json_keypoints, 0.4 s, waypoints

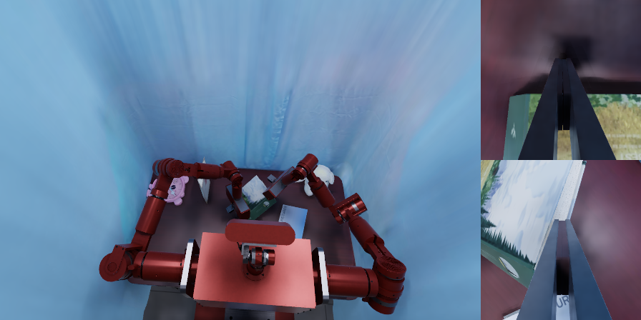R 429 -74 124, 23 27 -93, 77 -64 0, 0. L 326 68 18, -13 -3 -99, 85 51 -13, 0. Camera -140 38 1222, 55 3 -83, 7 -100 1
{"right": {"points": [400.8, -107.4, 235.9, 421.1, -68.1, 123.9, 436.4, -80.9, 124.0]}, "left": {"points": [341.9, 71.5, 136.9, 334.8, 72.6, 16.7, 317.8, 62.4, 19.2]}}

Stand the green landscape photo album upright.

{"right": {"points": [401.4, -106.0, 238.8, 422.2, -66.3, 127.0, 437.6, -79.0, 127.2]}, "left": {"points": [342.0, 70.9, 137.9, 336.0, 71.0, 17.6, 319.0, 60.7, 20.1]}}
